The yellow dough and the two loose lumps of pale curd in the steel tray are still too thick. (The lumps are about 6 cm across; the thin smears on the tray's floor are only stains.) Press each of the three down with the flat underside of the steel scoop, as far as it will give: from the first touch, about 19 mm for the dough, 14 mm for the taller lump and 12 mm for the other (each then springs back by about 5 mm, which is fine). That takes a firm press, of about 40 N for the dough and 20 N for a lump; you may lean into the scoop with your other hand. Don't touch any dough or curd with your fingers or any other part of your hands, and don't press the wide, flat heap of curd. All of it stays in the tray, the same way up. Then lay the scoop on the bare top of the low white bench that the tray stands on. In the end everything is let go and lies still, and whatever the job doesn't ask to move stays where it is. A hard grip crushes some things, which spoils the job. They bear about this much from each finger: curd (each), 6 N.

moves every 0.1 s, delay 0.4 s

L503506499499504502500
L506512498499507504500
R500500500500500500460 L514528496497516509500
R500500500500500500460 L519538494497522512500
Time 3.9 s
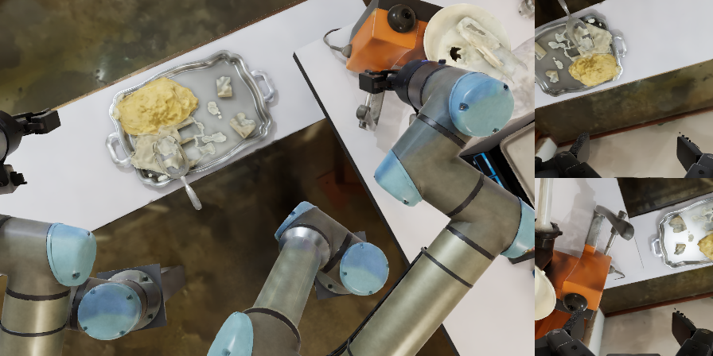C581 R571699332495587550401503484088 L405704307492589546401499485087

R499502500500501500460 L527553492495530516500
R498504500500501500460 L530558491495534518500
R489516501498505501460 L535567490494539521500
R482526501497509501460 L536570489493541523500
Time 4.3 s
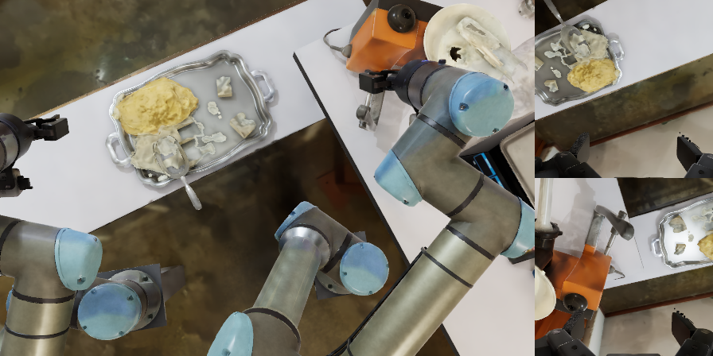C581 R571699332495587550401503484070 L409713306491589544401490501087

R471543502495515502467 L538574489493543524500
R467551502494518503484 L538574489493543524500
R460561502493520504493 L538575489493544523462
R458563502493522503500 L538574489493543523462
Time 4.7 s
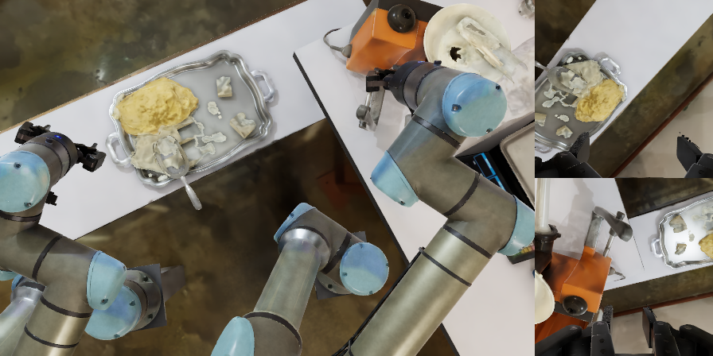C581 R569702333496587549401502488025 L419732303489590542413471540087

R457565502493522503500 L538574489493543524463
R458563502493522503500 L538575489493543524478
R463557502493519503500 L538575489493544524493
R467550501494517502500 L538575489493543524500
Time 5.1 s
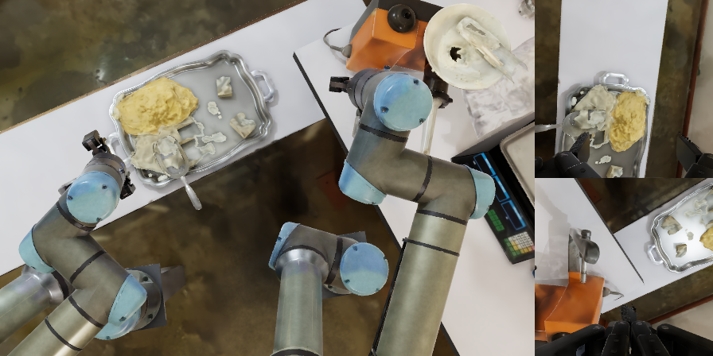C581 R557721333503590542401499511001 L433759299485590540457457580080

R477535501496512502500 L537573489493542523500
R484524500497508501500 L536572489493541523500
R493511500499503501500 L532566490493538521500
R497505500 L530561491494535520500
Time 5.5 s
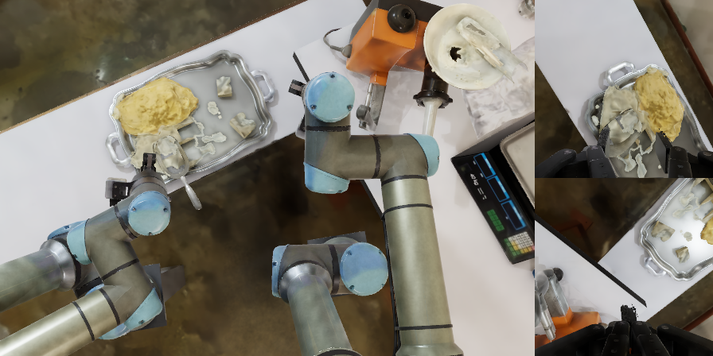C581 R542744334511594531408498538001 L449790295480588542525463589050

L523548493495528516500
L519540494496523513500
L511523497498514508500
L507514498499508504500
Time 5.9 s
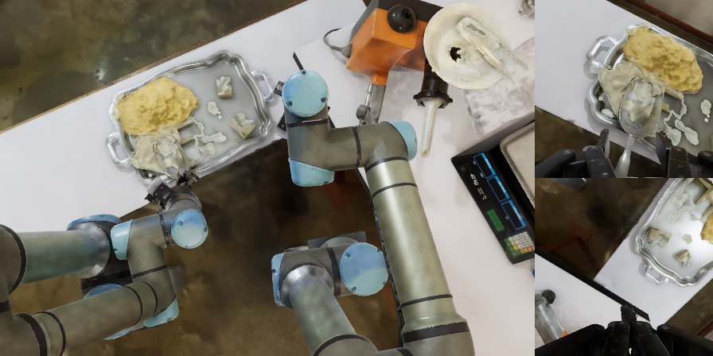C581 R538751334512595528411498545001 L460811292478587544568481571050

L503503500
L501502500
L500500500
hold
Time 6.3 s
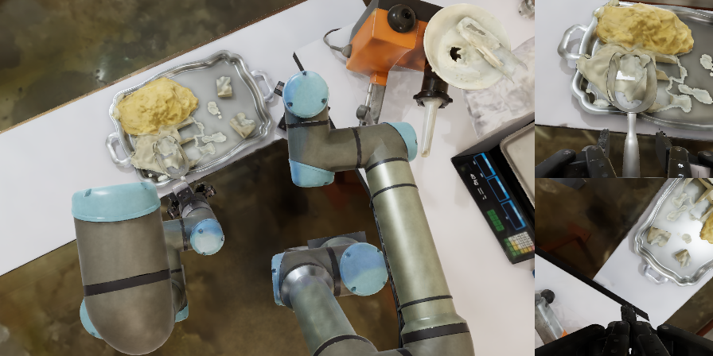C581 R538751334512595529411498545001 L466825290477585546586495551050

hold
hold
L499503501
L498506503
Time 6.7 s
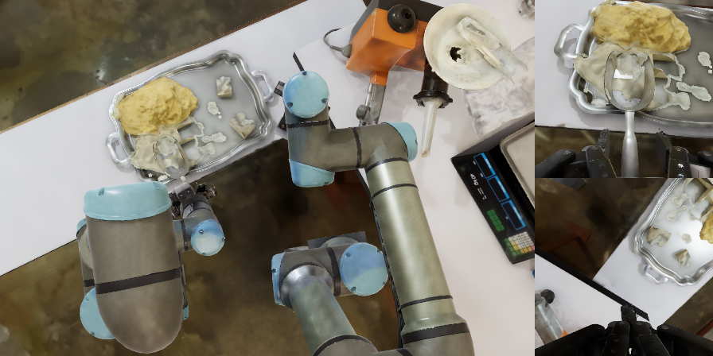C581 R538751334512595529411497545001 L466825290477586547586495550050

L495512507
L494516510499500501500
L493521512
L493522513
L493522512
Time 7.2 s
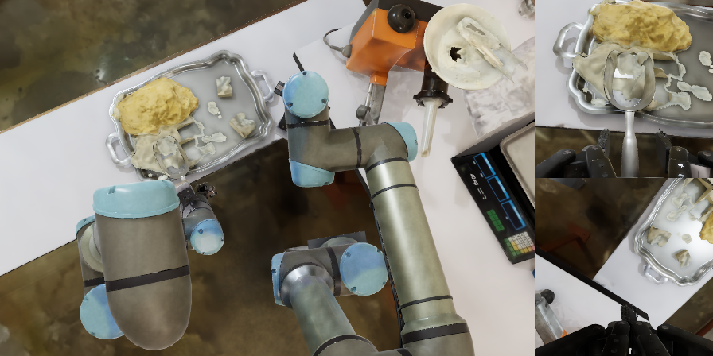C581 R538751334512595529411497545001 L466826291478586546586495550050

L494521511
L496516508
L496512506
L498505504500500500460
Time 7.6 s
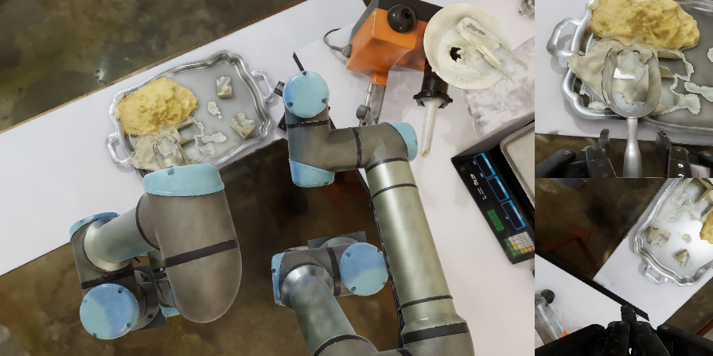C581 R538751334512595529411497545001 L464833295477586546586496550050

L499503502500500500460
L500500501500500500460
L501500500500500500465
L501500500500500500480
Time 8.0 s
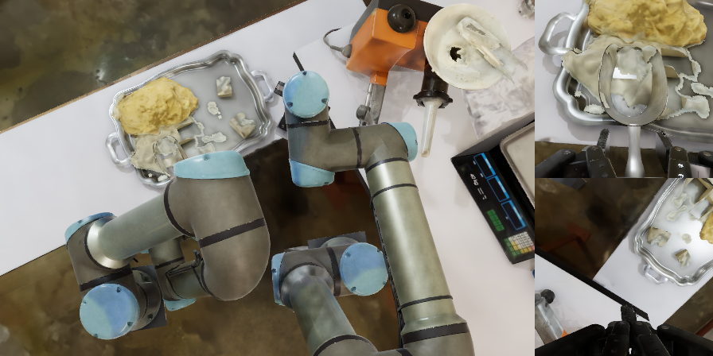C581 R538751334512595529411497545001 L462839297477586546586497550050

L501500500500500500486
L500500500500500500486
L500500500500500500486
R498502501499502500500 L500496500
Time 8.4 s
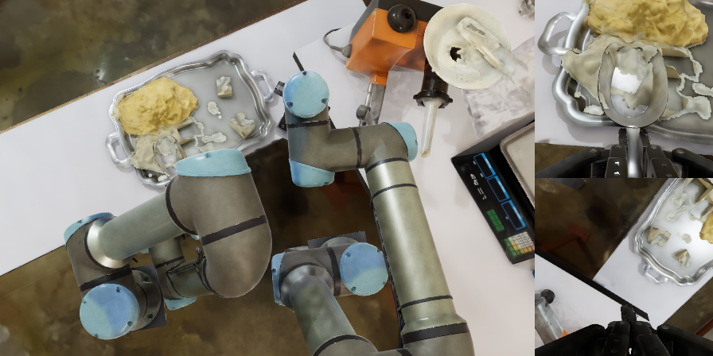C581 R538751334512595529411497545001 L462839298477586546586497550014

R497505501499503500500 L500492500
R490518505497510501500 L500484500
R484530507495515502500 L499480500
R474548512491524504500 L505476504500502500490
R470556514490529504500 L510476507500504500490
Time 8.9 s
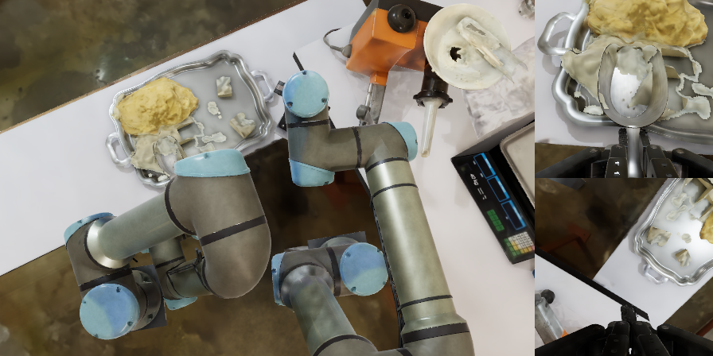C581 R537751334512595528411498546001 L462839298477586546586497550014

R464566518488535505500 L523479515499509501490
R461570518488537505500 L531484521499513501490
R459574519487538506500 L542491529498517501490
R459575518487538505500 L545496532498518500490
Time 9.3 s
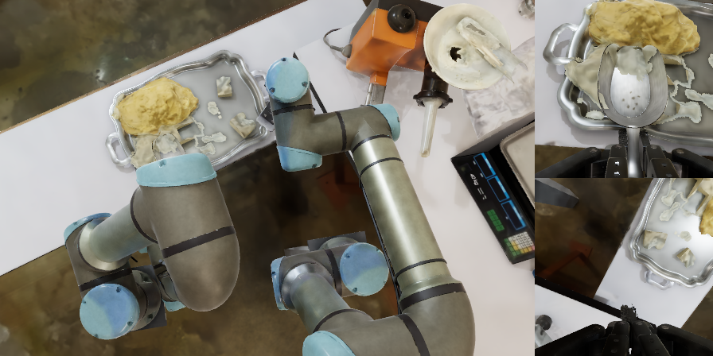C581 R530765338514598516426500567001 L464830299478586546587497549014

R462574517488535505500 L550498536498519500490
R465572516489533504500 L550499537498520501490
R472564512491526504500 L548499537498519501490
R477555510493521503500 L545499535498518501490
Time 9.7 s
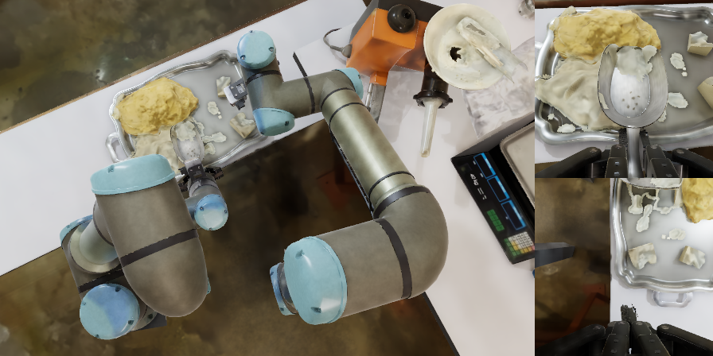C581 R516790344510599494465509593001 L477826308486587548595498532014

R487537505496512502500 L535500529498515500490
R494525503498506500500 L529500524498512501490
R499511500 L515501514499507501490
R500506500 L508500507500503501490
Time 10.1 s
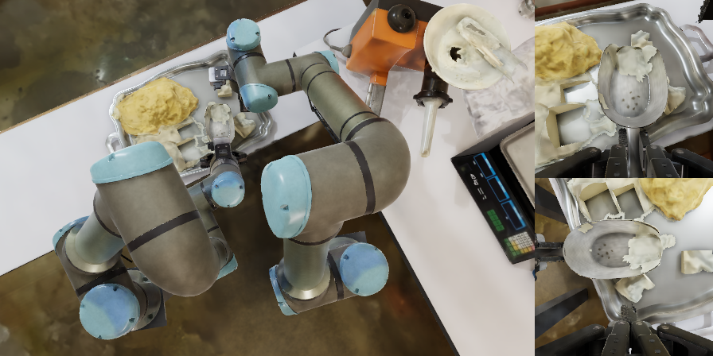C581 R505811349502598482495518598001 L493826320495588548599499511014

R499502499
hold
R500502499
hold
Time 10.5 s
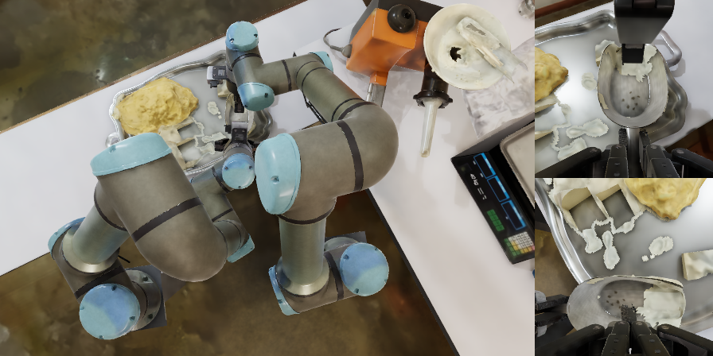C581 R503819350499598479503521598001 L502825328501589547600500497014

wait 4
R500501499
R500502499
R500512499
R500521500 L500500500499500500490
R500533499 L500502500
R500537500 L500504500
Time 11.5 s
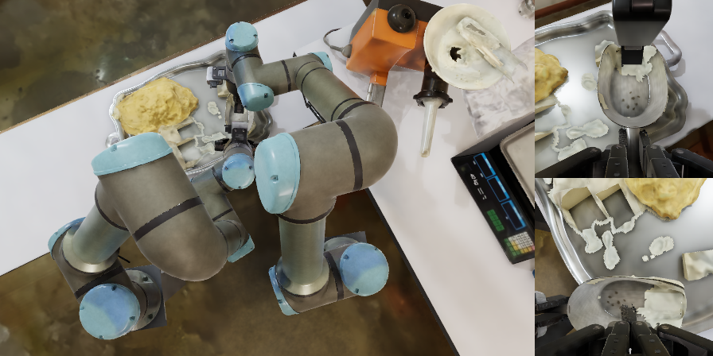C581 R503820350500598479503521598001 L502825328501588547600500497014

R500536499 L501507500
R500531500 L501509501
R500522500 L501511500
R500516500 L500512500
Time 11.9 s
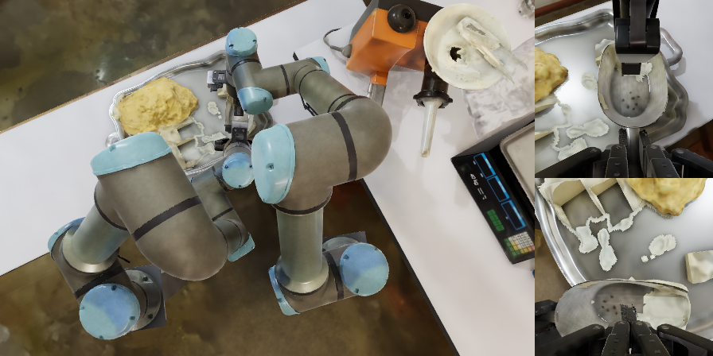C581 R503828350500598479503521598001 L502826328501589546600500497014

R500512500 L500513500
R500512501 L500512500
R500512500 L500511500
R500511501 L500510500
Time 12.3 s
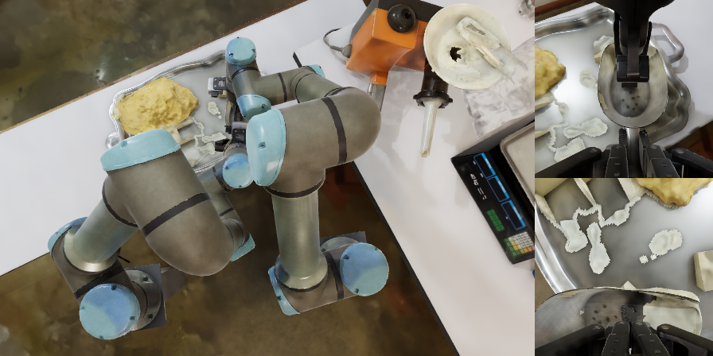C581 R503839350500598479503521598001 L502830328501589546600500497014

R500509501 L500509500
R500508501 L500507500
R500505501 L500504500
R500504501 L500502500
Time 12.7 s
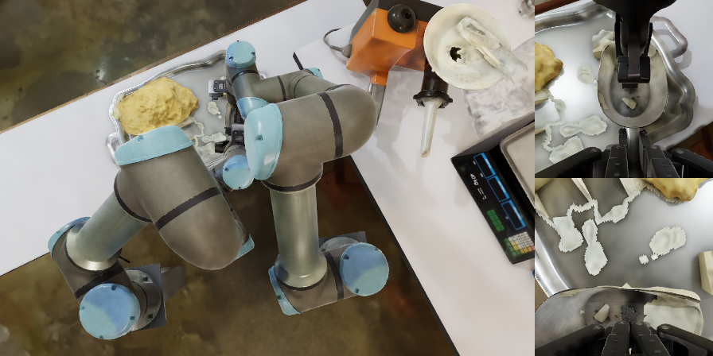C581 R503843350500598479503521598001 L502833328501589546600500497014

hold
hold
hold
hold
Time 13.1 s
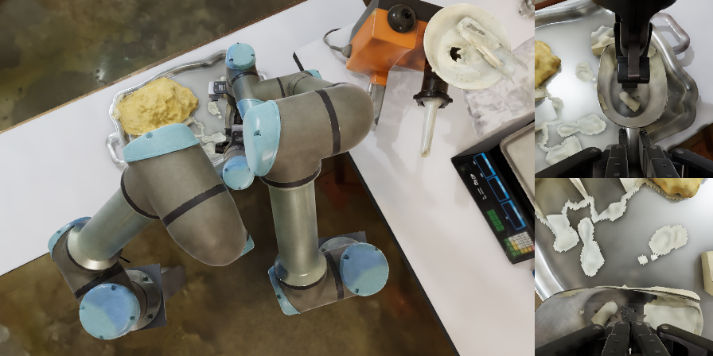C581 R503845350500598479503521598000 L502836328501589546600500497014

hold
hold
hold
L500501499
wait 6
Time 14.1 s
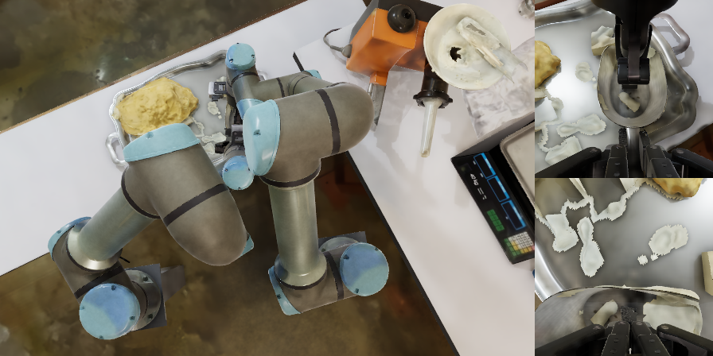C581 R503846350500598479503521598000 L502836328501589546600500497014

hold
R500501501
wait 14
L500501499
R500501501
hold
hold
hold
hold
hold
hold
R500502501
L500502499
hold
hold
hold
R500500500 L500500500
R500500500 L500500500
hold
R501494497
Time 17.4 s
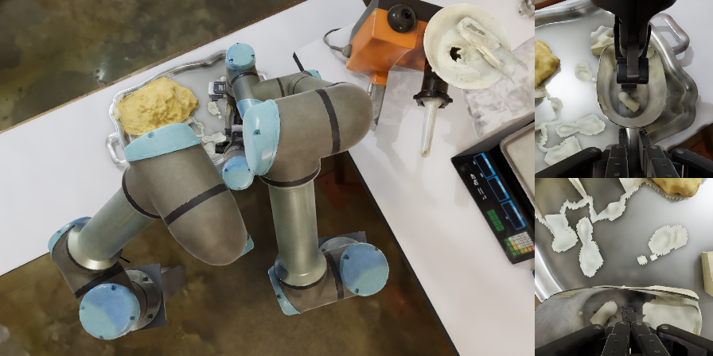C581 R503846349500598479503521598000 L502836328501589546600500497014

R501496499
R500496499
R500498501
R500498501
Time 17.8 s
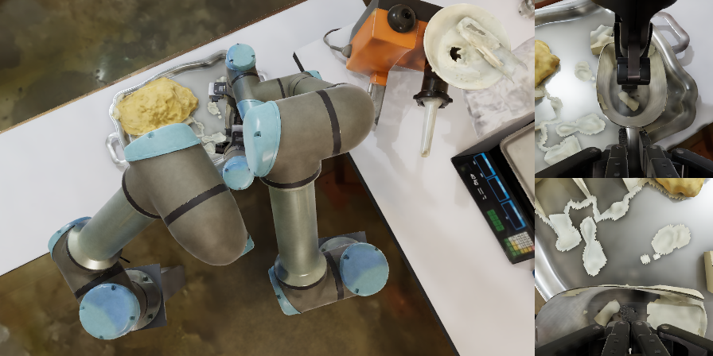C581 R503845349500598479503521598001 L502836328501589546600500497014

R500498501
R500498501
hold
hold
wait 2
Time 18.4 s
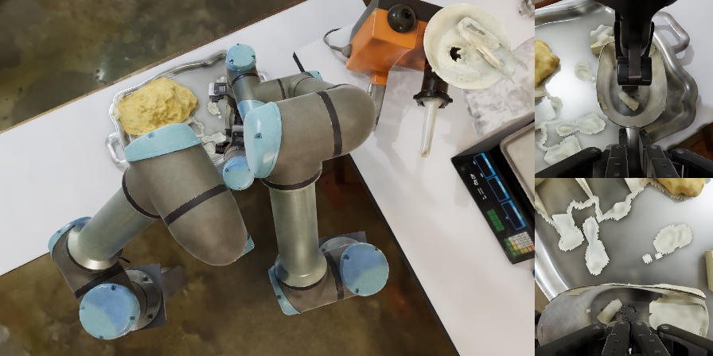C581 R503844348500598479503521598001 L502836328501589546600500497014

R500497501 L500498500
R500495500 L500496500
R500490501 L500492500
R500487501 L500489501
R495486506500507500500 L490487507500507499490
R490487513500514500500 L481488513500514499490
R482491522500524500500 L466491523500524500490
R479495526500529500500 L460494528499529500490
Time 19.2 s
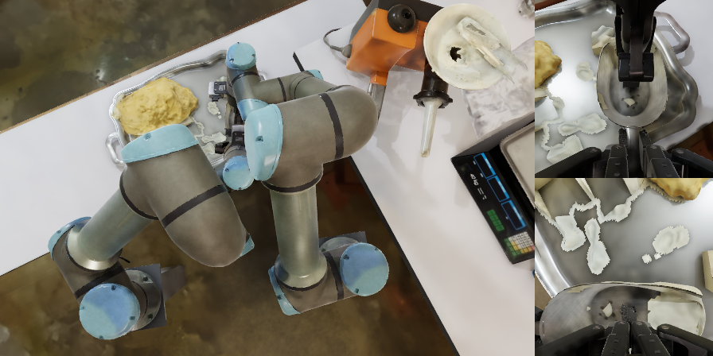C581 R503841348500598479503521598001 L502834328501589546600501497014

R476501529500533500500 L452497535499533500490
R475504529500534500500 L453499538499534500490
R477507526500530500500 L459501537500530500490
R480510522500526500500 L466503533500526500490
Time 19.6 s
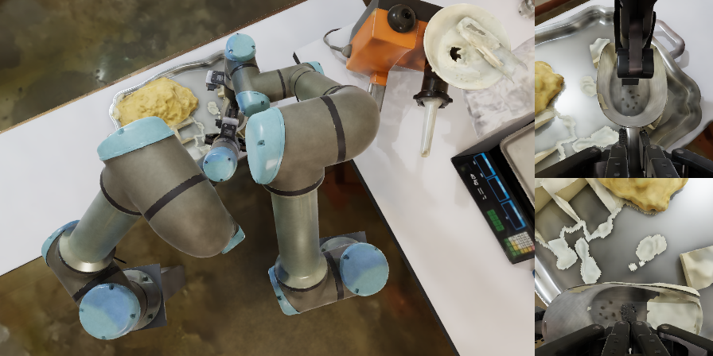C581 R498837355495598480527521594001 L492831334512589544596500473014

R488512513499515500500 L479506520500516500490
R493513507500508500500 L489508512500509500490
R498513502 L498510503
R499514500 L499510503
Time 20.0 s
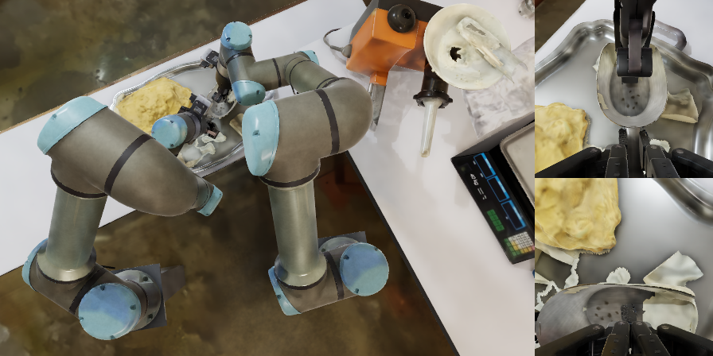C581 R491839363488598483557521579001 L478831345526590536581500442014

R500514499 L500511501
R500513500 L501511501
R500513500 L501509501
R500512500 L501508501
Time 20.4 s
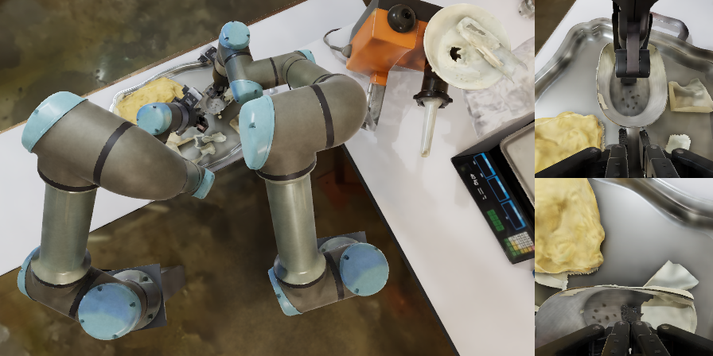C581 R488843366486598485565521573001 L473835349529590532574500433014

R499511500 L501506501
R499509500 L501505501
R500506500 L501502501
R500505499
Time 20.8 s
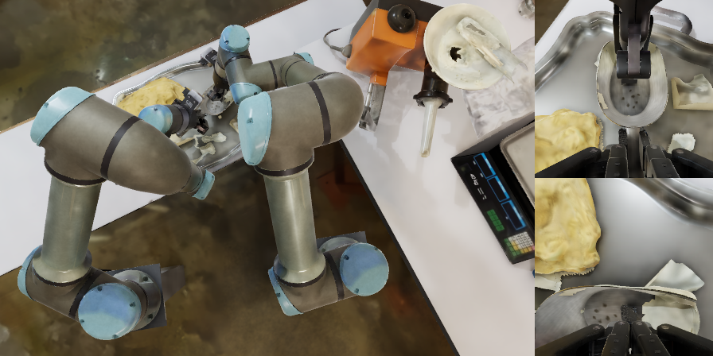C581 R489847366486598485565521573001 L473838349529590532574500433014

R500503499
R500503499 L501499502
R500503499 L501499502
R500503499 L501499502
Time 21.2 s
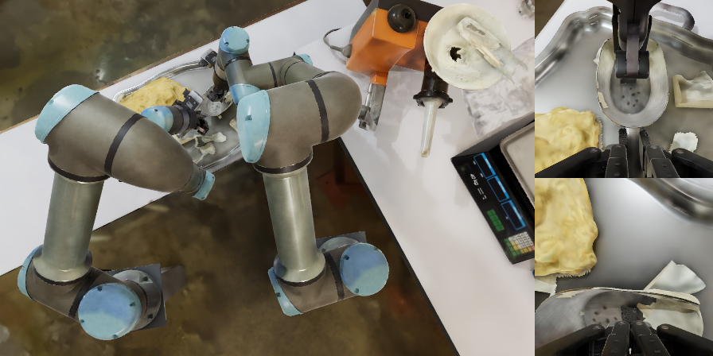C581 R488849366486598485565521573000 L473840349529590532574500433014

R500503498
R500503498
R500503498
R500503498
R500503498
R500503498
R500503498
R500503498
R500503498
R500504498 L500501500
R500505498
R500506498 L500502500
R500506498
R500505498
R500504498
R500504498
R501504498
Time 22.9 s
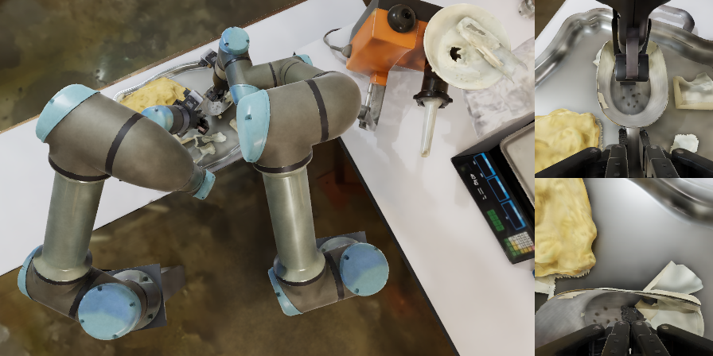C581 R488849366486598485565520573000 L474840349530590532574500433014

R501504498
R500503498
R500503498
R500504498
R501504498
R501504498
R500503498
R500503498
R500504498
R501504498 L500501499
R501505498
R501505498
R500505498
R500498498 L500495500
R500491498 L500490500
R500500500 L500500500
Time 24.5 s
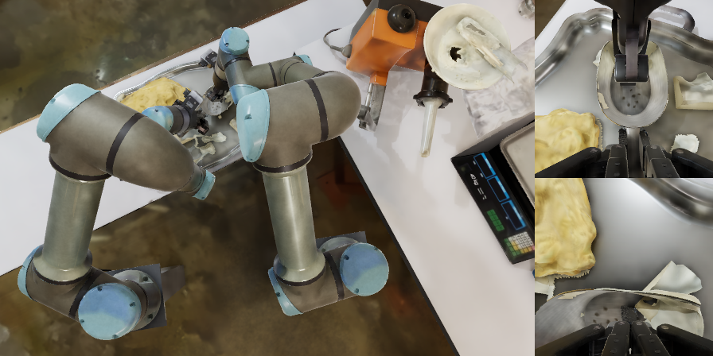C581 R488850366486598485565520573000 L474840349530590533574500433014

R500500500 L500500500
R499505501 L500503500
L500496500
hold
hold
